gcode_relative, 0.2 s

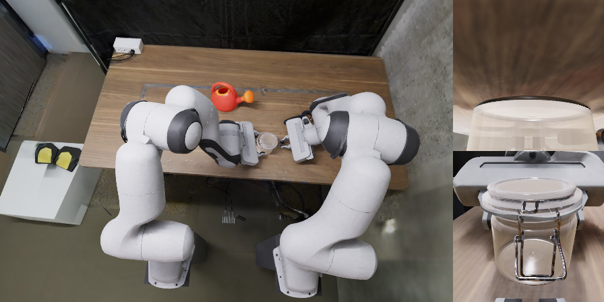R 462 -201 26, -15 87 -46, 99 16 0, 10. L 448 -99 38, 15 -90 -42, 99 16 0, 78. Camera -35 25 1100, 38 2 -92, 6 -100 0

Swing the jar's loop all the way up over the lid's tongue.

T1 G91 G1 X0.3 Y-0.3 Z9.8 A0.0 B0.0 C0.0 S11.7
T2 G91 G1 X0.0 Y0.0 Z0.0 A0.0 B0.0 C0.0 S70.6
